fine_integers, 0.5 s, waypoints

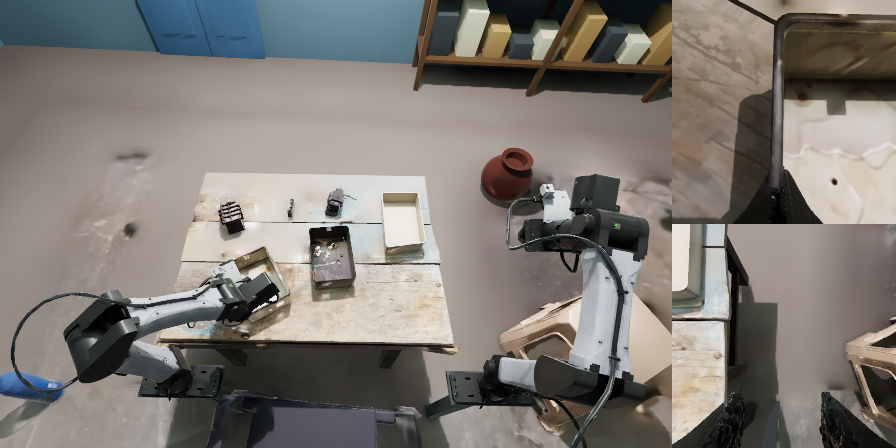R 271 -437 311, 49 2 -87, 2 -100 -2, 39. L 236 287 55, 57 34 -74, 51 -86 0, 2. Camera -144 -11 990, 54 2 -84, 2 -100 0
27128,-43720,31075,-30222,-167,-7823,3878,23643,28746,5469,-26717,-7377,-10230,193

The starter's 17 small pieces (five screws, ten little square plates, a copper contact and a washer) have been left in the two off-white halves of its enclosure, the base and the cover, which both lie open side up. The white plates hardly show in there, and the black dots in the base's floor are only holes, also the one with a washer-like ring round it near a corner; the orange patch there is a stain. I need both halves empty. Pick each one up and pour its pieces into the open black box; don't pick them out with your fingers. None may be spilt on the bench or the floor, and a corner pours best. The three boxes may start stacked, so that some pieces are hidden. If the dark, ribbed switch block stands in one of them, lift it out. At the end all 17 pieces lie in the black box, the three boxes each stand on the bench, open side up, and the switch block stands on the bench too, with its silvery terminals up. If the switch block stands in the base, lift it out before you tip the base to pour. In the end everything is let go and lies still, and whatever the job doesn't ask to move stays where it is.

27104,-43711,31065,-30234,-174,-7811,3968,23538,30629,4761,-25683,-7579,-11023,0
